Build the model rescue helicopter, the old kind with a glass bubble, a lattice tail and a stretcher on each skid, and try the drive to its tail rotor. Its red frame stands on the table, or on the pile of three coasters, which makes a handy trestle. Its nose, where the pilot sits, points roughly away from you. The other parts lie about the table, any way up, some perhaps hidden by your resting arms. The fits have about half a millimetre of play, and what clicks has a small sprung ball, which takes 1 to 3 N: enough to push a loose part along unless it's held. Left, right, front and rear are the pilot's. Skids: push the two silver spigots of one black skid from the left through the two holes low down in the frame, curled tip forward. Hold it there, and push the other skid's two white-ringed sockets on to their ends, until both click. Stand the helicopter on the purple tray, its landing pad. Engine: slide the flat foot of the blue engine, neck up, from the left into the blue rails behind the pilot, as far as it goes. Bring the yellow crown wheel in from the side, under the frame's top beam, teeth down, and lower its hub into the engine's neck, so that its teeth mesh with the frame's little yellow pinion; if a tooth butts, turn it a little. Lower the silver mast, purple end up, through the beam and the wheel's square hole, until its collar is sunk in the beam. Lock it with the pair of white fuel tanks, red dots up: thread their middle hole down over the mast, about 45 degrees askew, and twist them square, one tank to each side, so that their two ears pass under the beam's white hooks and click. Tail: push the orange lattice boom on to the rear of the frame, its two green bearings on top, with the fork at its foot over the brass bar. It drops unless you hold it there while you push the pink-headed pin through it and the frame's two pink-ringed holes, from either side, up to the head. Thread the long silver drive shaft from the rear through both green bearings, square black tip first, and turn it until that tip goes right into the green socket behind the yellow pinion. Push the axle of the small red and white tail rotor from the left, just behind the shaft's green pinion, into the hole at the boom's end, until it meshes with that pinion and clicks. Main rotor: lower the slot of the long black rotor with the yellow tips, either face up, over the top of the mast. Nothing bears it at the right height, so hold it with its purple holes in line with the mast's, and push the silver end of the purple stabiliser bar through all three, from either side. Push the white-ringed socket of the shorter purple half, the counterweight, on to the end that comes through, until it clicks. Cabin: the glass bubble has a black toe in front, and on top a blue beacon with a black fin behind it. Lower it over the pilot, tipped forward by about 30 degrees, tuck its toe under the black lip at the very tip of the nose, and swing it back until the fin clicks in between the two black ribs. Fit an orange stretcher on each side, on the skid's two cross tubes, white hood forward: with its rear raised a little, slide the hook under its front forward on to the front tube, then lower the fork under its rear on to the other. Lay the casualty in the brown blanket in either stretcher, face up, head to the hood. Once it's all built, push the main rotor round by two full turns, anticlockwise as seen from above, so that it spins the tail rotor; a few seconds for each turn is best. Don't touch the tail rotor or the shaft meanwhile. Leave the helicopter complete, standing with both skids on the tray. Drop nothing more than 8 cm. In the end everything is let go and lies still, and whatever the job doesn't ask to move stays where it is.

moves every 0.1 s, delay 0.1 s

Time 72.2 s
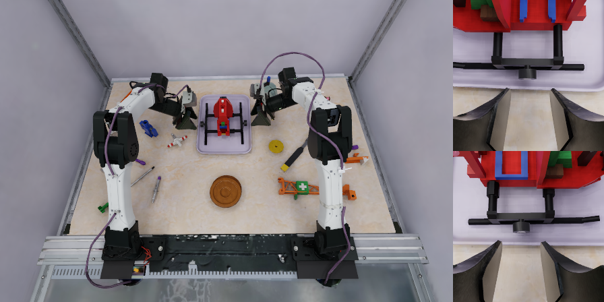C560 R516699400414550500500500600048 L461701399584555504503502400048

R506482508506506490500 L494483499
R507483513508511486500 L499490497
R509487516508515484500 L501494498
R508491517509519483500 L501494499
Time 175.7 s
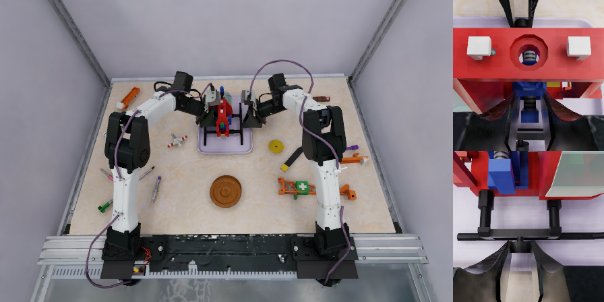C560 R508706399414551500500501600024 L485697396587549502502501400025

L505500500
L505500500
L505500500
L505500500
L505500500
L505500500
L505500500
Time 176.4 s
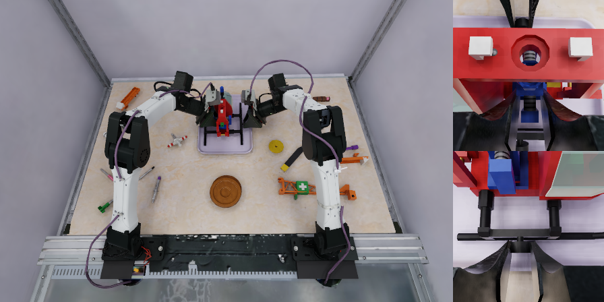C560 R508706399414551500500501600024 L485697396587550502502500400025

L505500500
L505500500
L504500500
L504500500
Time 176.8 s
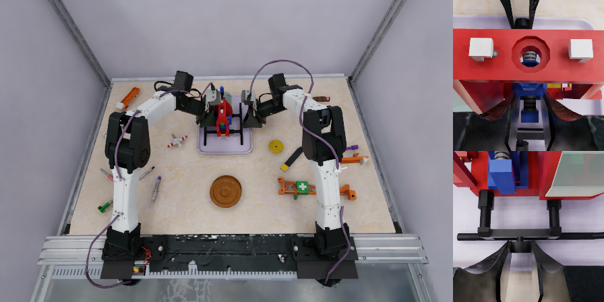C560 R509706399414551500500501600024 L485697396587550502503500400025

L504500500
L504500500
L503500500
L503500500
L503500500
L503500500
L502500500
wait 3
L499500501501501498490
L497500502501501497490
L500500501500501496490
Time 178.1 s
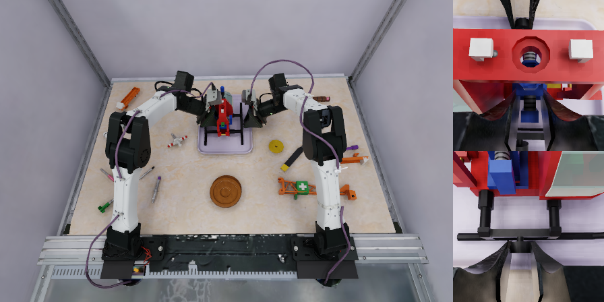C560 R509706400414551500500501600024 L486697396587550502503500400025

L502500500500501497490
L499500499
L500500499
L500500500
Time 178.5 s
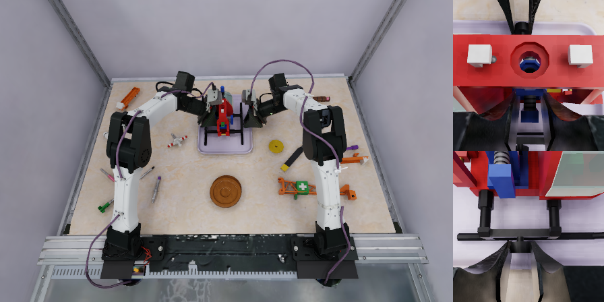C560 R509706400414551500500501600024 L487697396588548502502500400025

L501500500
hold
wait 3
R499500499500500500531 L501500499501501500514
R499500499500500500531 L501500499501501500508
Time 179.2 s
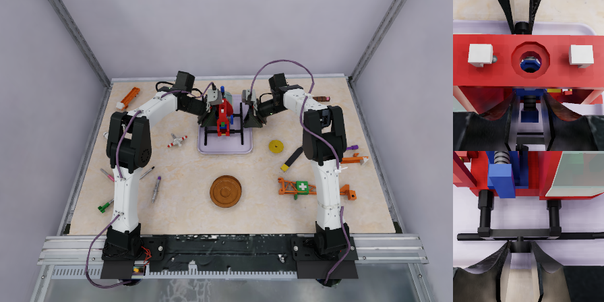C560 R509706400414551500500501600024 L487697396588548502502500400026

R499500499500500500529 L500501499500501500506
R504502501 L492505502499498502500
R504502500 L491505502499498503500
R503502500 L491504501499498503500
